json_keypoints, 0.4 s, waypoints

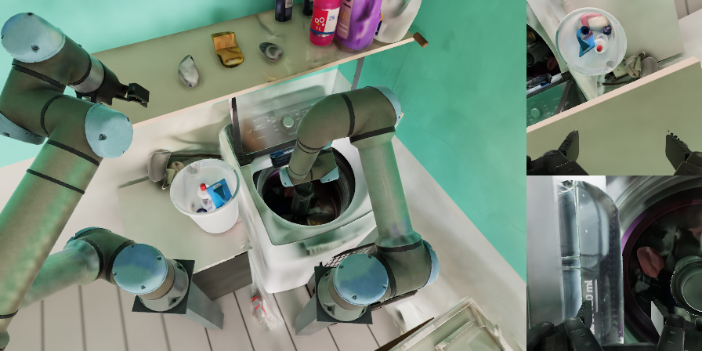R 649 -182 -544, 37 18 -91, -82 -40 -41, 65. L 369 331 65, 47 0 -88, 1 100 0, 88. Camera -175 -47 603, 53 3 -85, 5 -100 -1
{"right": {"points": [604.5, -203.1, -434.6, 683.5, -165.1, -526.8, 614.0, -198.7, -561.4]}, "left": {"points": [313.0, 331.5, 170.6, 369.9, 385.1, 64.8, 368.8, 277.5, 64.5]}}

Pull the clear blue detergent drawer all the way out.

{"right": {"points": [597.7, -206.7, -438.2, 675.5, -169.2, -531.4, 606.4, -202.5, -564.9]}}
